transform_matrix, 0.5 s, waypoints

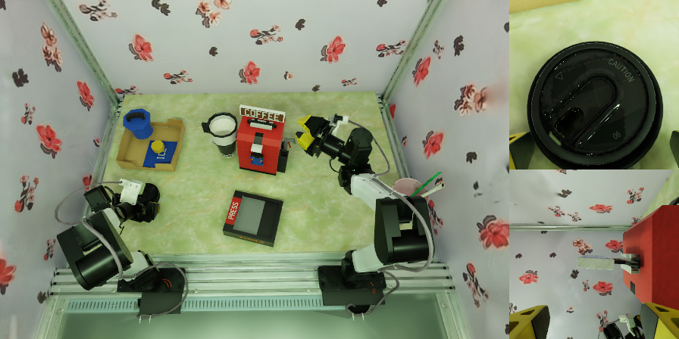R 388 -152 265, 60 80 1, 2 0 -100, 60. L 259 376 23, 63 -19 -75, -28 -96 2, 93. Camera -158 -15 985, 49 0 -87, -1 -100 -1
right matrix: 0.796 0.019 0.605 0.388 -0.605 -0.003 0.796 -0.152 0.017 -1.000 0.009 0.265; gripper: 0.060
left matrix: 0.728 -0.275 0.628 0.259 -0.197 -0.961 -0.193 0.376 0.656 0.016 -0.754 0.023; gripper: 0.093

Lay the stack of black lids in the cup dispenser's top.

right matrix: 0.796 0.029 0.605 0.387 -0.605 -0.005 0.796 -0.152 0.026 -1.000 0.014 0.265
left matrix: 0.725 -0.269 0.634 0.273 -0.203 -0.963 -0.177 0.376 0.658 -0.001 -0.753 0.013
